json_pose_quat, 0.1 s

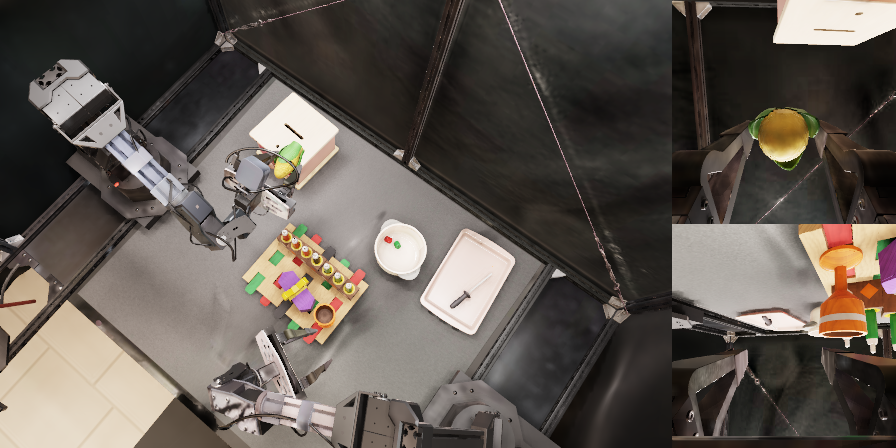R -55 -118 121, 78 -37 -51, 41 91 -2, 59. L 187 154 221, 96 8 -26, -8 100 1, 50. Camera -63 -174 1107, 22 18 -96, 61 -79 -1
{"right": {"position": [-0.055, -0.118, 0.121], "rotation": [0.483, 0.178, 0.850, -0.115], "gripper": 0.059}, "left": {"position": [0.187, 0.154, 0.221], "rotation": [0.608, -0.029, 0.793, 0.030], "gripper": 0.050}}

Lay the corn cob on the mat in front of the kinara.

{"right": {"position": [-0.055, -0.119, 0.121], "rotation": [0.484, 0.179, 0.849, -0.114], "gripper": 0.060}, "left": {"position": [0.121, 0.114, 0.206], "rotation": [0.608, 0.026, 0.793, -0.021], "gripper": 0.010}}
